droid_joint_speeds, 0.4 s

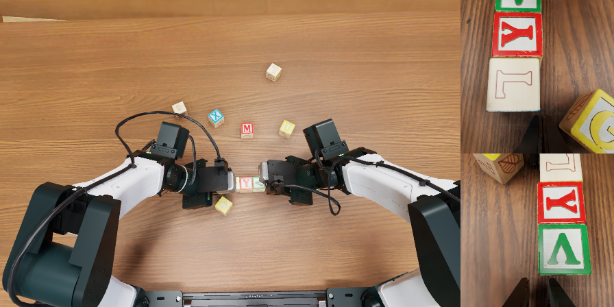R joints 20 100 43 -19 -39 -65, 251 -50 20, -2 65 -76, 100 0 -3, 11. L joints -16 101 43 -22 38 70, 246 70 14, -4 -64 -76, -100 0 5, 1. Camera 68 36 788, 33 1 -94, -2 -100 -2

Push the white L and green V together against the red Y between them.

[-0.12, 0.02, 0.04, -0.13, -0.01, -0.10, 0.89, 0.10, -0.01, 0.01, -0.08, -0.02, 0.09, 0.99]
